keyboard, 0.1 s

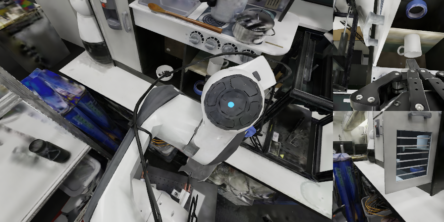R 191 387 337, 32 66 68, -91 2 41, 0. Camera 857, 0 86 51, 100 0 0

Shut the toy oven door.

> d4 s8 q1
